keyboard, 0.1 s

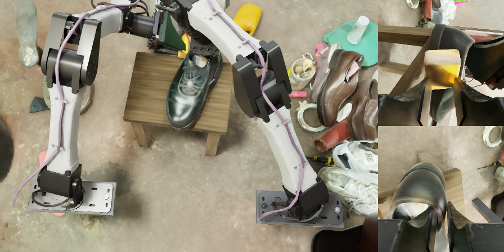R 70 962 500, 41 89 19, 88 -34 -33, 14. L -21 975 533, 95 31 -9, 30 -95 -11, 30. Camera 1292, 0 95 30, 100 0 0

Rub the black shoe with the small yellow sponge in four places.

R> x14 L> d10 f2 w9 k1 x12
